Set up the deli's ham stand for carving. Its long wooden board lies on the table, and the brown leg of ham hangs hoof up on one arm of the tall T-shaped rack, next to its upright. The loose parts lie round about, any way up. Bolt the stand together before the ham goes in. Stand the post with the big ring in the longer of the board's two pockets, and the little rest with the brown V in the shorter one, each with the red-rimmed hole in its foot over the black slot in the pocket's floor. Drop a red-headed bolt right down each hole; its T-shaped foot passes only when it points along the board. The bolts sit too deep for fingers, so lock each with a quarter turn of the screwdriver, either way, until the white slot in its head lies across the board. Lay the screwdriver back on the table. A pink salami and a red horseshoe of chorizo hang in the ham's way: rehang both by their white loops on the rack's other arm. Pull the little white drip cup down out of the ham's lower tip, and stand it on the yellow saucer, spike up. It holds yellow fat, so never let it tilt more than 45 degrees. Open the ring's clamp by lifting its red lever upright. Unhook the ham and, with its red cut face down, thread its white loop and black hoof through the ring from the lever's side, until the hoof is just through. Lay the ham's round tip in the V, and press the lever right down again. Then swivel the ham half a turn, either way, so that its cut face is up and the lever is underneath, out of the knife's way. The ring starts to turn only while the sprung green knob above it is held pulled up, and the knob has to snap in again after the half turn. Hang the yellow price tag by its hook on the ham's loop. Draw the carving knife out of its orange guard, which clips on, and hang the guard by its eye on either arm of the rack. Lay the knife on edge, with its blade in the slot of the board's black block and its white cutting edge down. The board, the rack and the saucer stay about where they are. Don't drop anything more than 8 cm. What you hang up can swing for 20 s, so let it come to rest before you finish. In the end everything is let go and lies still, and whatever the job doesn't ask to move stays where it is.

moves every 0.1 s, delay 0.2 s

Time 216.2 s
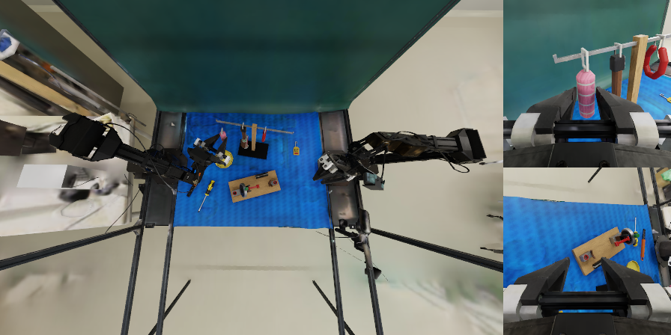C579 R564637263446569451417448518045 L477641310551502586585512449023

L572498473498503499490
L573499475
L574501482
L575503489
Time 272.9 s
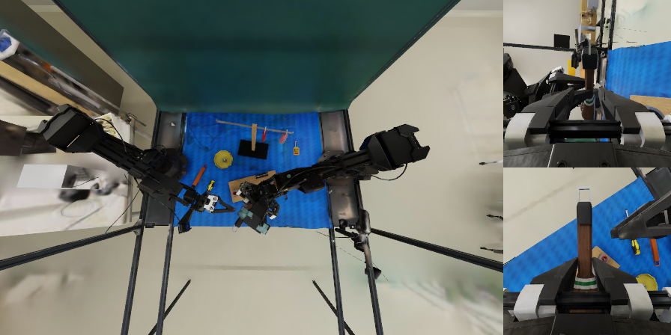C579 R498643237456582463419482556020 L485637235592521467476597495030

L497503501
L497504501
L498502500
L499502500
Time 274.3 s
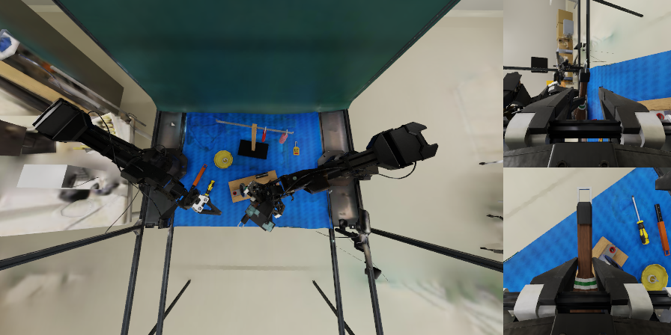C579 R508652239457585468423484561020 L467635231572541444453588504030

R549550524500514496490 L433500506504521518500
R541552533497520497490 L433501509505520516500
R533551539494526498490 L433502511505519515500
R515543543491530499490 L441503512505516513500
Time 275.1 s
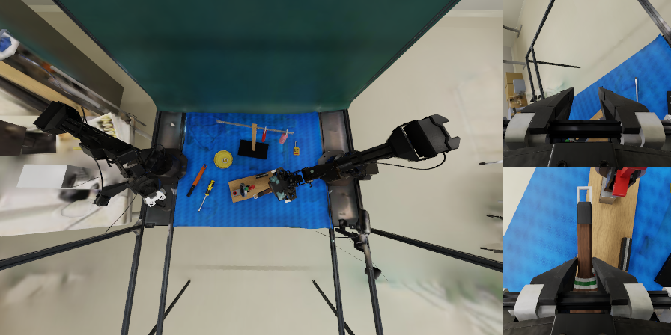C579 R525678261447583483466498594020 L423634237525564427437568538030

R504512506500503498490 L499503501500500503500
R506511503 L502503500
R506511503 L503503499
R506510503500501497490 L503503499500500503500
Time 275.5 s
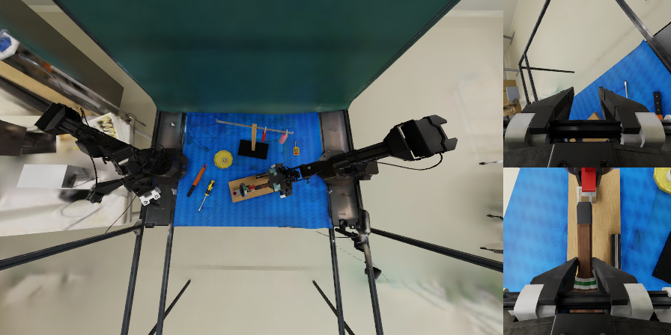C579 R524679263445582484472500596020 L420634238522564427437567540030

R506510503500501497490 L503503498
R505508503 L503503499
R503505501 L502502499
R501503501
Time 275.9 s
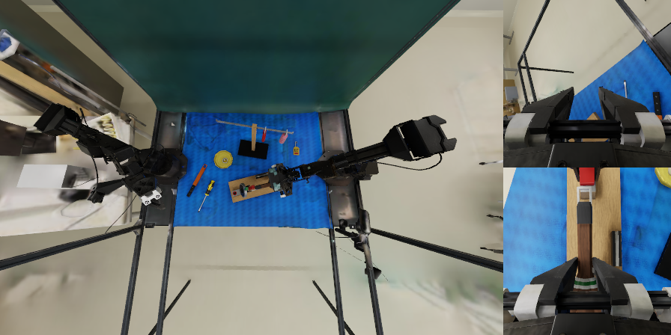C579 R525681263446583484473501596020 L420634237521565427436566540030

hold
hold
hold
hold
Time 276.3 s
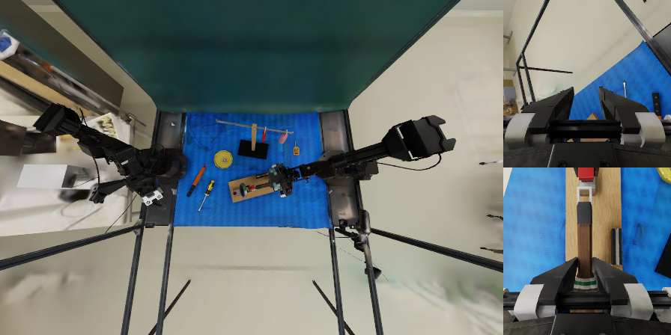C579 R525682263447583485473500596020 L421635237521565427435565540030

hold
R497499500
R494497500501499501490
R494497499
R491495499
R488493499500500503490
R489493499
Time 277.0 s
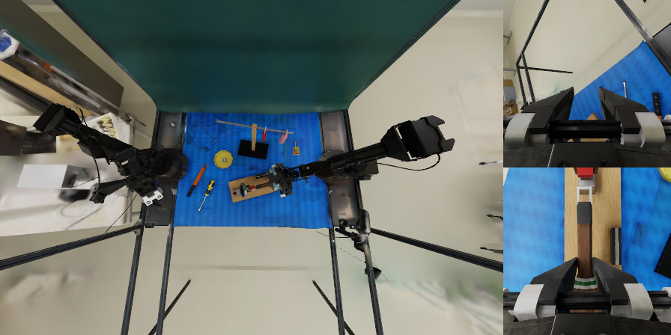C579 R525683264447584485472500596020 L421635237521565427435565540030

R492494499
R493493499
R494494499
R494494499
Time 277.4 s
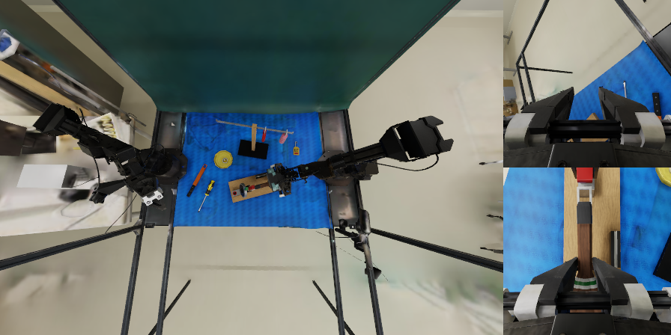C579 R524682264447583485472499596020 L421635237521565427435565540030

R494494498
R495496498
R497497499
hold
hold
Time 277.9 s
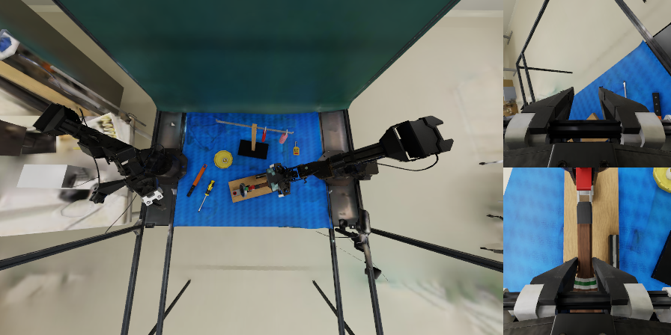C579 R522681264445582485472499596020 L421635237520565427435565540030

hold
R498499499
R495498498
R494499498
R493499498499500501490
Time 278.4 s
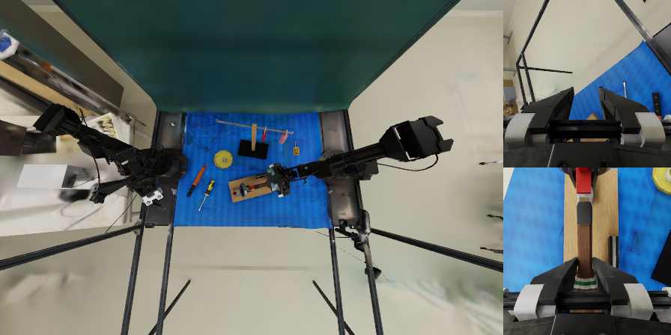C579 R521680263445582485472499596020 L421635237520565427435565540030

R494500499
R493498499
R493498499
R493499499500499501490
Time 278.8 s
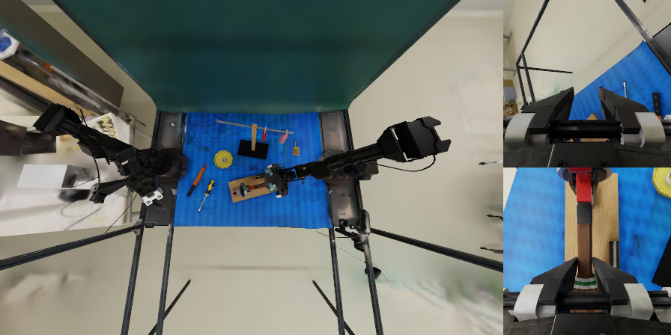C579 R519680262444582484473500596020 L421635237520565427435565540030

R495500500
R497500501
R499500501
hold
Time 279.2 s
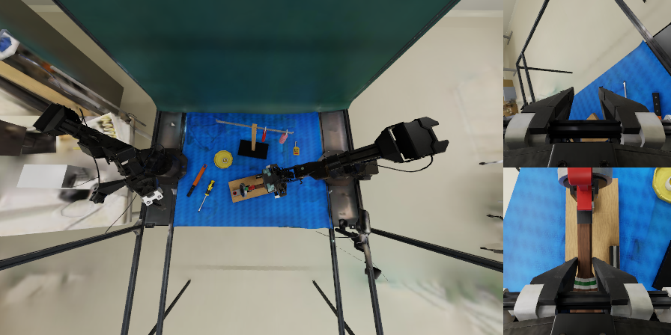C579 R517680262444581484472500596020 L421635237520565427435565540030

hold
R495499499
R491498498500500502490
R488497498
R488497498
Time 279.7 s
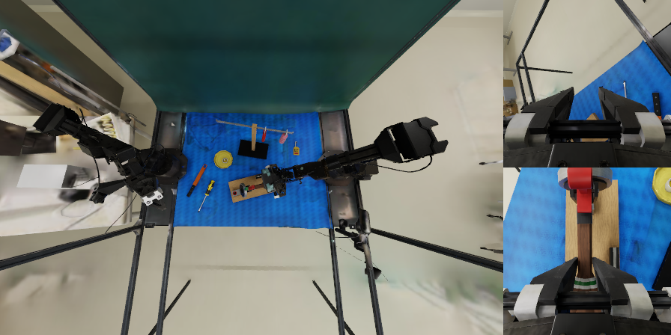C579 R516680262444581484472500596020 L421635237520565427435565540030

R488496497500501502490
R489496496
R489496496
R488495495
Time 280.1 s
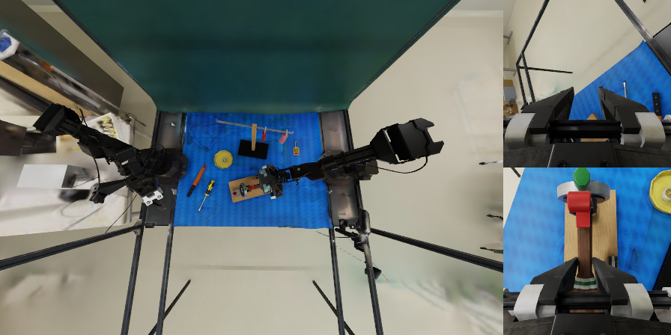C579 R512679261442580484473499596020 L421635237520565427435565540030

R489496495500499501490
R489496494
R489496495499500502490
R489496495
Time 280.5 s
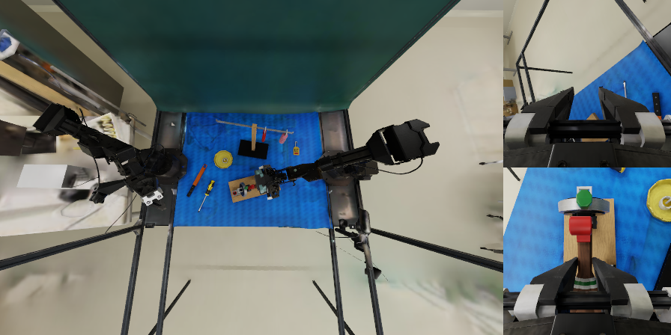C579 R508677260441579484473499596020 L421635237520565427435565540030

R490496495499499503490
R491496495499499503490
R492497496499500503490
R492497497499500503490
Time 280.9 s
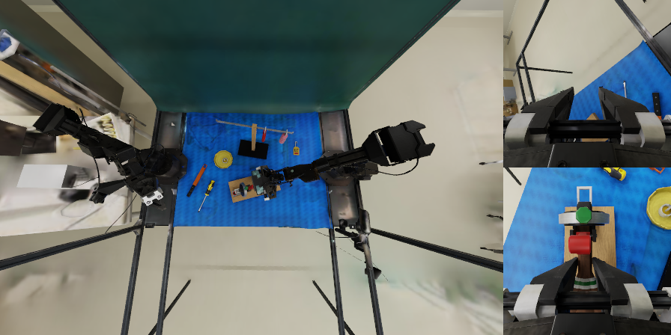C579 R504677259439578483473499596020 L421635237520565427435565540030

R492496497499500503490
R493497496499500503490
R492496497499500504490
R493497496500499504490
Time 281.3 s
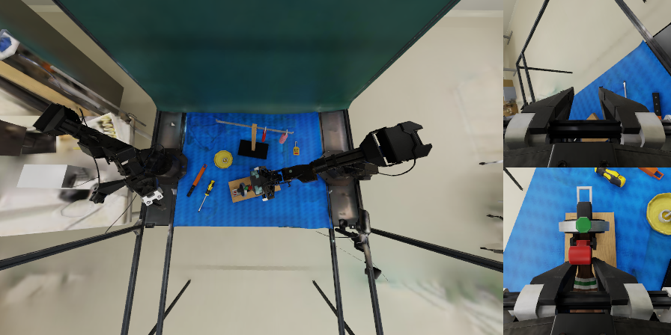C579 R502677259437576483473499596020 L421635237520565427435565540030

R495496497
R498496497
R499497497
R499497497
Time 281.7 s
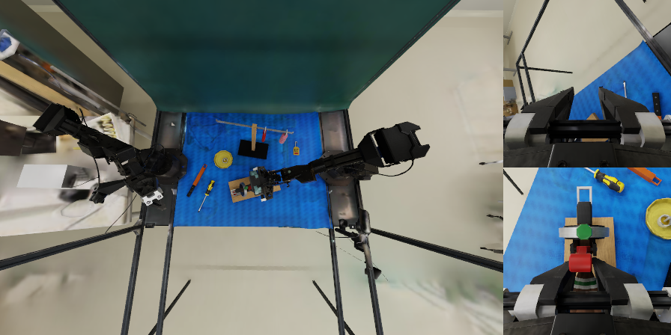C579 R500677258435574483473499596020 L421635237520565427435565540030

R500498497
R499497497
R500497497
R500498499
R500498499
hold
R499498500
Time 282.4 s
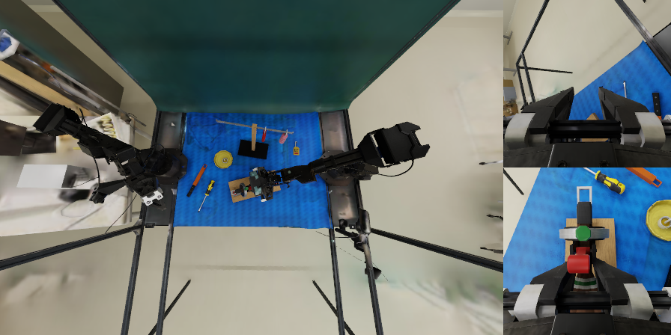C579 R500676258435574482472499596020 L421635237520565427435565540030

R500498500
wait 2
R500500499
R500502499
R499503499
R499504499499500501490
R501506499
R503509500
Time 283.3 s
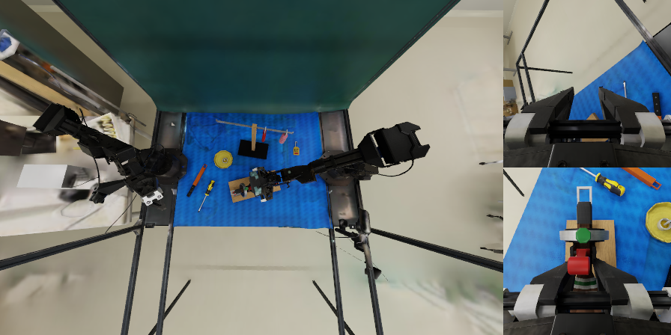C579 R499676257434573482472498596020 L421635237520565427435565540030

R505512501
R506513502
R506512502
R507513502
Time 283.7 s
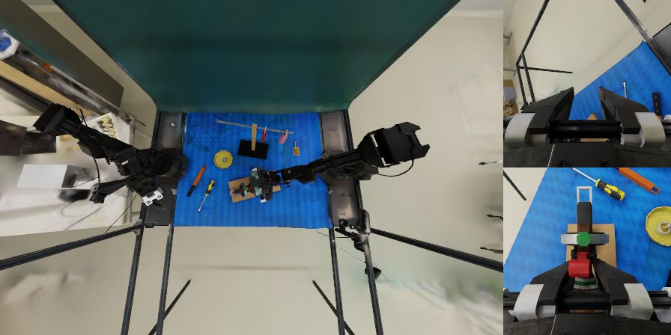C579 R499675257432571481472499596020 L421635237520565427435565540030

R506512502
R506512502
R506512502
R506512502
R505510501
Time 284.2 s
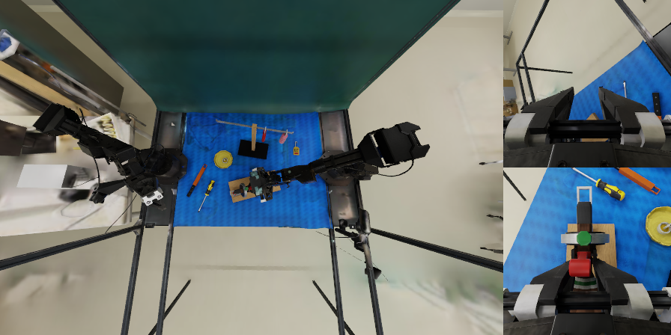C579 R499676257433571481472499596020 L421635237520565427435565540030

R503505501
R502504501500501499514
R501503500500500499514
R501501500500500500511
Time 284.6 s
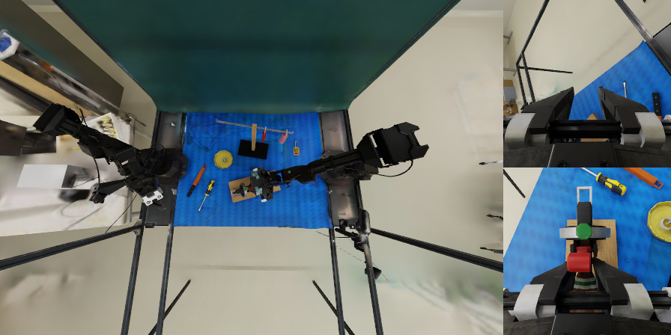C579 R500678257434573482472499596022 L421635237520565427435565540030

hold
hold
hold
hold
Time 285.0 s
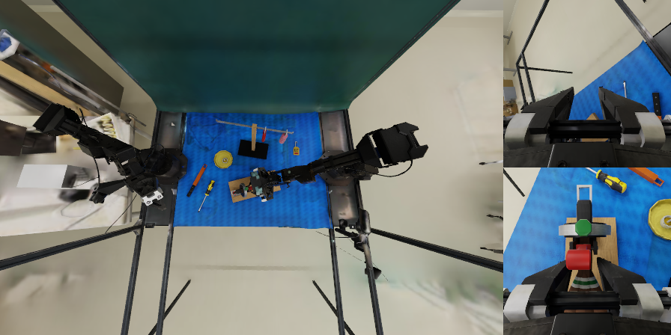C579 R500678258434573482472499596033 L421635237520565427435565540030

R504494501
R510488502
R516479504
R521473505
R518476505
R514482504
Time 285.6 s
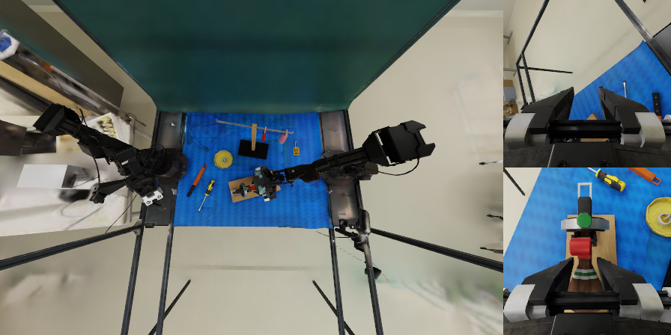C579 R505674259434573482472499596033 L421635237520565427435565540030

R507490503
R503494502
R501497501
R501497501
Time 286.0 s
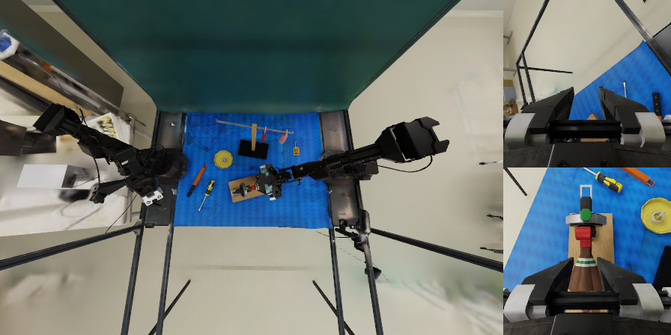C579 R508670259434573482472499596033 L421635237520565427435565540030

R501498501
R500497501
R500498501
hold
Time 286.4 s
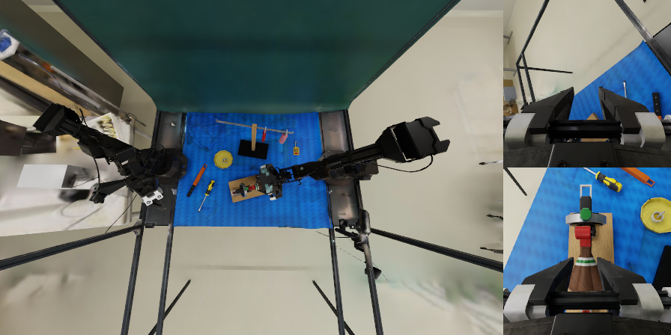C579 R509669260434573482472499596033 L421635237520565427435565540030

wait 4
R506492502500500499500
R512485502500500497500
R509466501501500492500
R502451499503500488500
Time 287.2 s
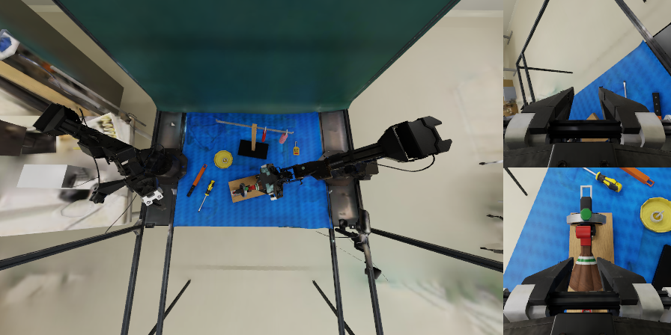C579 R511667260435574481472499596033 L421635237520565427435565540030

R492450497503500491500
R487457496502501494500
R489475497
R493489496
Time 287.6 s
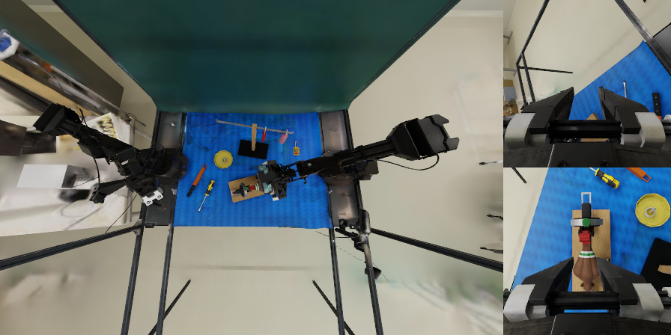C579 R511652260444582484474500596033 L421635237520565427435565540030

R495497497
R495499497
R495499497
R495499497
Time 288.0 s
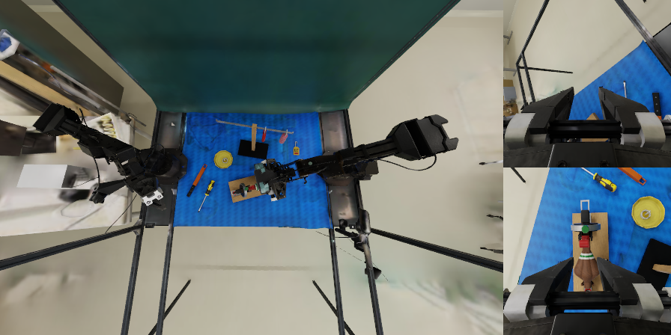C579 R510650260445582485474501597033 L421635237521565427435565540030

R497499497
R498499497
hold
hold
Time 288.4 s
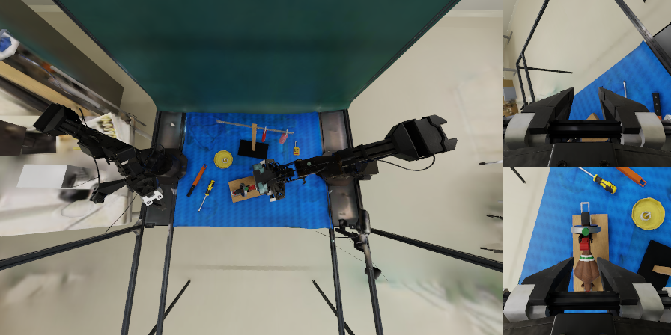C579 R509649259445582485474500597033 L421635237521565427435565540030

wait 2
R495507499
R491513498501500501500
R491513498
R492512498500500501495
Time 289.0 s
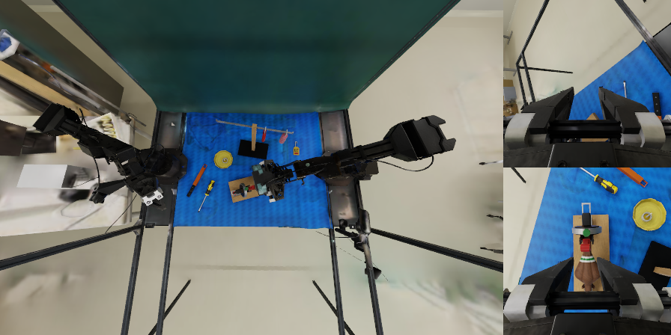C579 R507651259445582485474500596033 L421635237521565427435565540030

R493511499500500501495
R493510500
R494509501
R495508500
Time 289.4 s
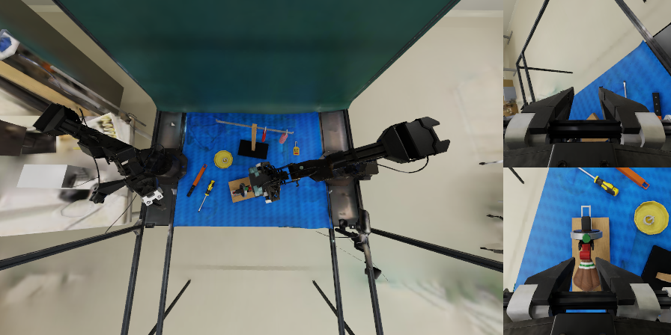C579 R505655258444582485473499596028 L421635237521565427435565540030

R495506500
R495505500
R495504501
R496501501
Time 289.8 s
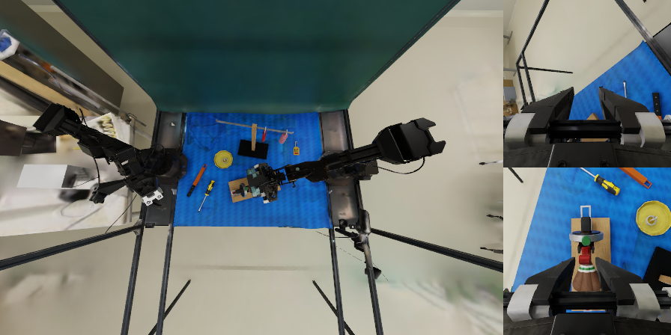C579 R503658258445582485473499596028 L421635237521565427435565540030

R498500501
hold
hold
R499499502
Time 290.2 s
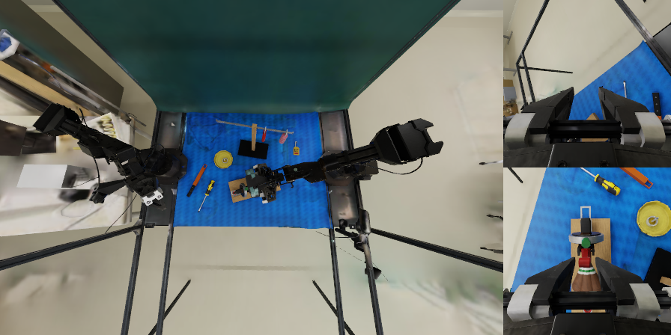C579 R502659258445582485473499596028 L421635237521565427435565540030

R499499502
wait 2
R500500501500500500477
R500500501500500500477
R500500501500500500489
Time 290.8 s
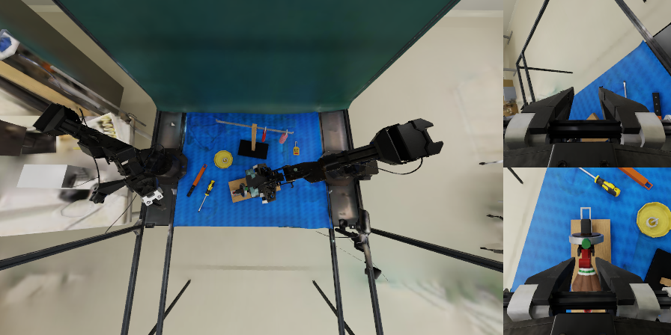C579 R502659258444582485473499596017 L421635237521565427435565540030

R500499501500500500492
R500499501500500500492
R500499500500500500492
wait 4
R505503502
R511507503
R515511504
R517515505
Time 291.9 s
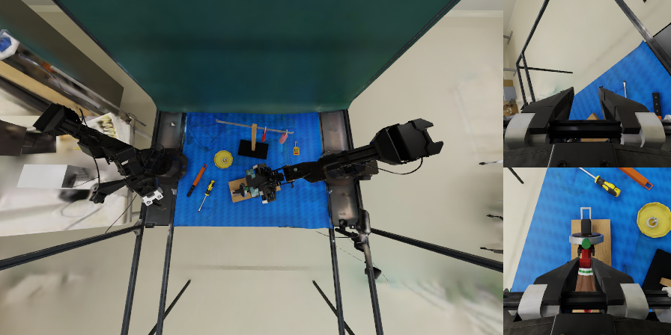C579 R503659258444581485473499596014 L421635237521565427435565540030

R515518504
R514521504
R511523504
R508525503
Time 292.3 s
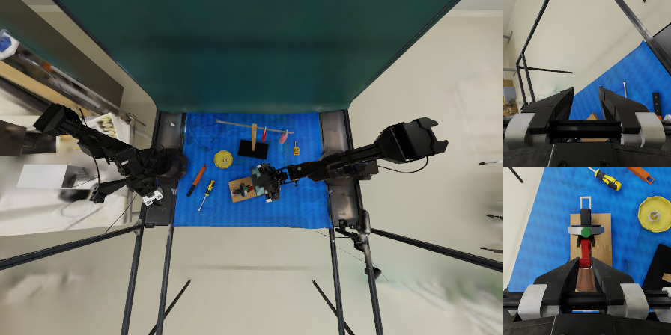C579 R507662259443581485473499596014 L421635237521565427435565540030

R506526502
R504528501
R501527501
R499525500
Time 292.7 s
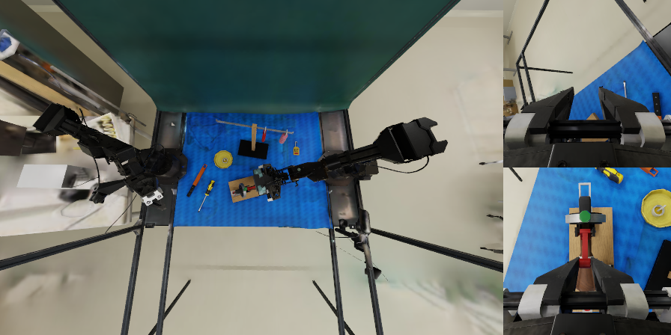C579 R508669259443581485473499596014 L421635237521565427435565540030

R501518501
R503512500
R504509501
R504508501
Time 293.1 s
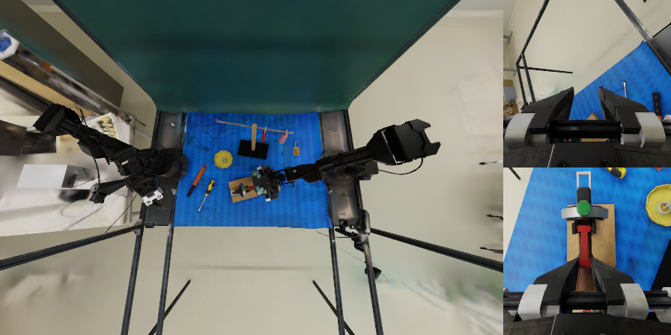C579 R507673259443581485473499596014 L421635237521565427435565540030

R504508501
R504508501
R503506500500500499520
R502505500500500500520
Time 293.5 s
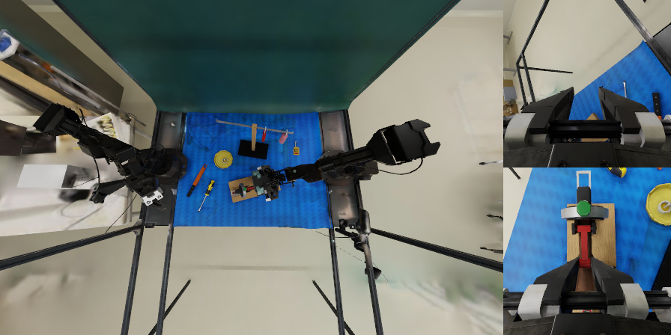C579 R507674259444581485473499596014 L421635237521565427435565540030

R502503500500500500514
R502502500
hold
hold
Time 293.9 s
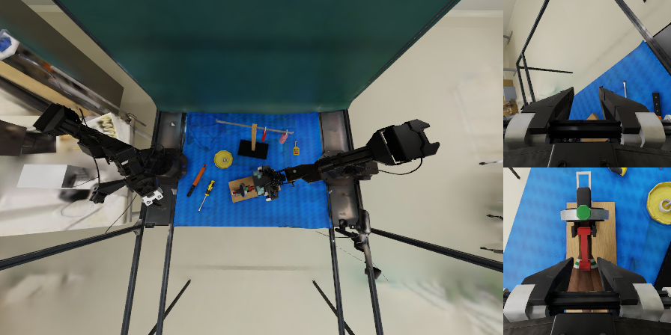C579 R507675259443581485473499596033 L421635237521565427435565540030

hold
R507491501
R513481504
R516474504
R515473504
R509483502
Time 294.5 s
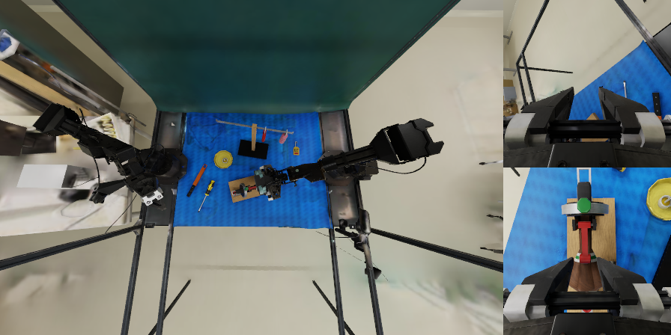C579 R511671260444582485473499596033 L421635237521565427435565540030

R504491501
R502496501
R501496501
R500496500
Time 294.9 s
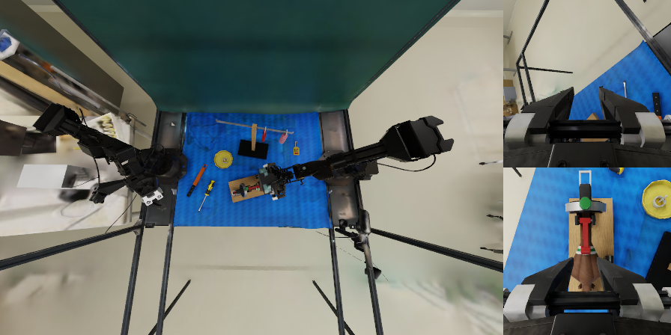C579 R513668261444582485473499596033 L421634237521565427435565540030

R500496500
R500498500
R499497500
hold
hold
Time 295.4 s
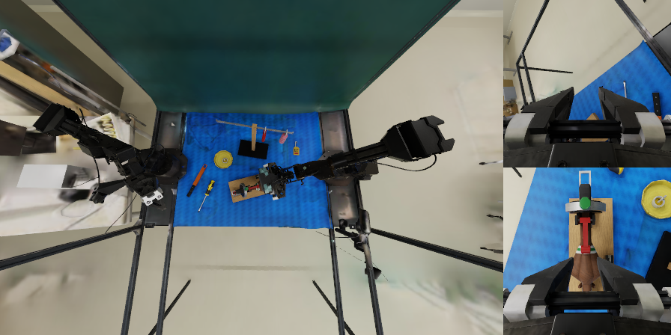C579 R513667261444581485473499596033 L421634237521565427435565540030

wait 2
R493493498500500502500 L500495490492499506510
R487485496499500505500 L500492480484498513510
R476472493497500510500 L502488474476496519506
R468462490496500513500 L503487472473495523500
R472467491497500511500 L505485474471494525500
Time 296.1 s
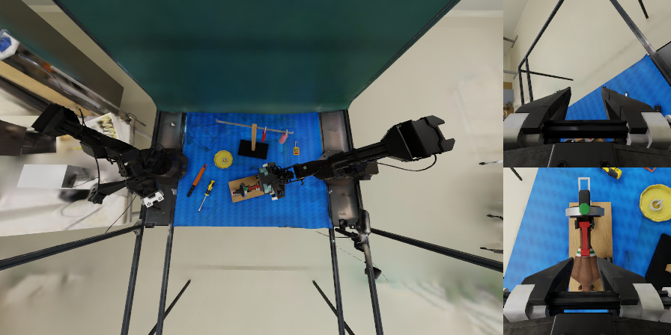C579 R510664260440579484473499596033 L421631231515554417427563528040

R480477493498499508500 L506484475471494525500
R489490495499499504500 L509484480471493526500
R493495496 L511486483472492526500
R496498497 L512487487473492526500
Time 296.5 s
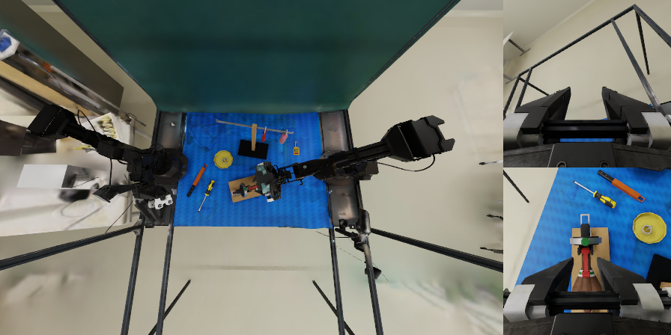C579 R504655258433572482474500597033 L423625223509526404410543503040

R496499497 L514488489474492527500
R496499497 L516491493474491527500
R496499497 L519493496475490527500
R497499498 L522499500476489528500
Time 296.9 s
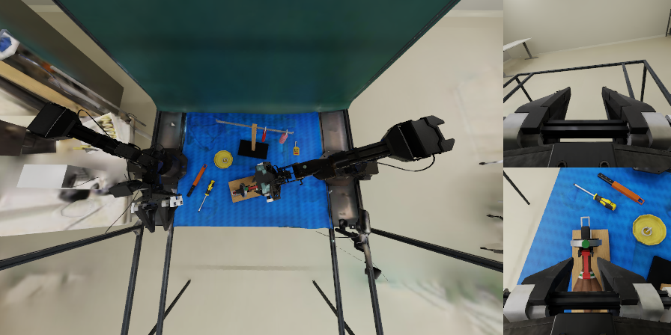C579 R503655258432571482474500597033 L430620219517498402402510483040

R499500498 L524502503477489528500
L526507507478487527500
L527512509479486527500
L527517512481485527500
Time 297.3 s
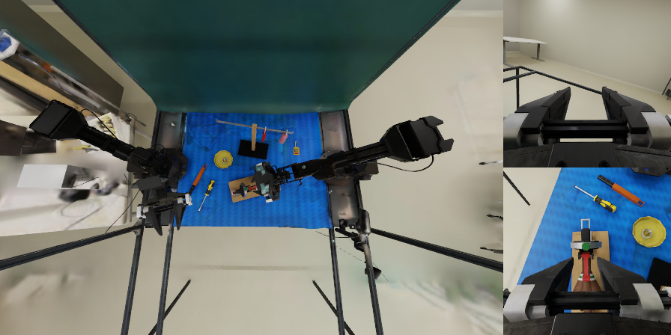C579 R503654258432571482474500596033 L440620220536479409409469471040

L528521514482484527500
L529527517484481526500
L528531518484480526500
L527535521486479525500
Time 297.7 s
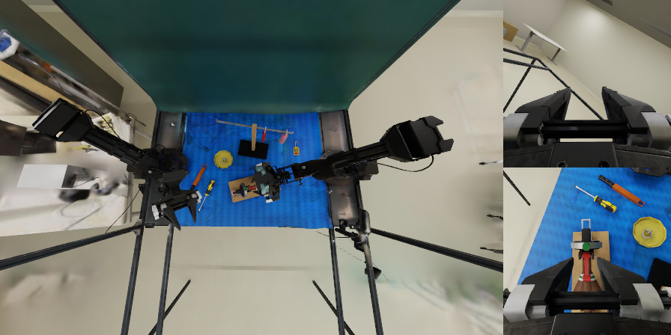C579 R503654258432571481473500596033 L453627225562477425434434465040

L526536524486478524500
L523537527487476522500
L521538528488475521500
L519536527489474520500
